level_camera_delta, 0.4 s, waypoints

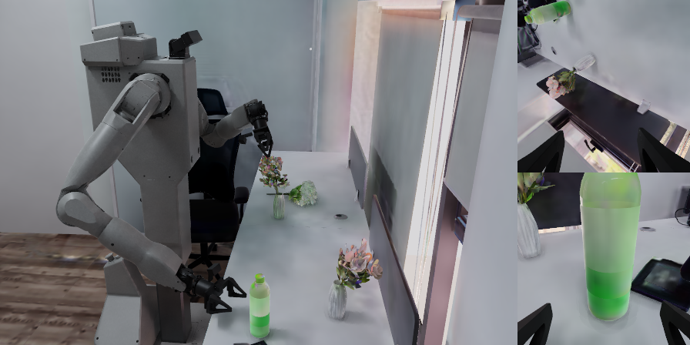R -73 897 1239, 87 6 -49, -49 1 -87, 87. L 34 568 1804, 20 69 -69, 20 66 72, 58. Camera 980, 0 34 94, 100 0 0

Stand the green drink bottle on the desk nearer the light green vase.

R576499447500500500501 L500500500500500500502
